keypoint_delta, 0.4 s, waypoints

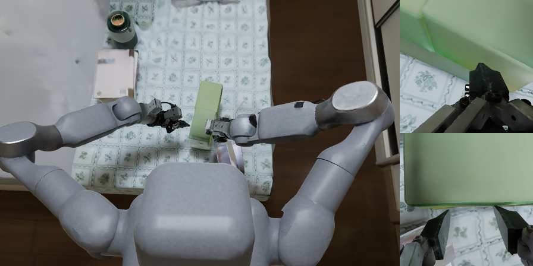R 57 1201 382, -28 91 29, 16 -26 95, 51. L -50 1205 401, 69 72 7, 21 -11 -97, 0. Camera 1353, 0 96 29, 100 0 0

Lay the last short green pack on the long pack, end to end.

R498501500497497504495499496 L506499498503498499504498499
